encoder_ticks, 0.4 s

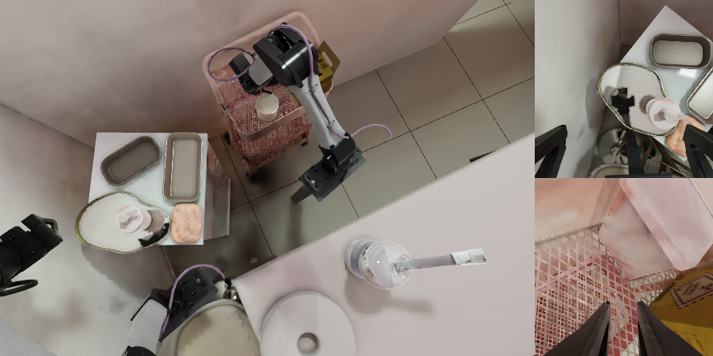R joints 1 144 70 3 49 27, 422 -427 23, 23 -75 -62, -63 -60 48, 20. L joints 12 74 90 -80 7 12, 272 349 422, 45 -3 -89, -3 -100 1, 90. Camera 2 -3 969, 12 -14 -98, -65 -76 3
2060,3682,2844,2080,2602,2354,20,2186,2892,3074,1140,2126,2187,90

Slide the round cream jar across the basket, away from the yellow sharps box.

2075,3506,2734,1957,2440,2388,40,2186,2892,3074,1140,2126,2187,90
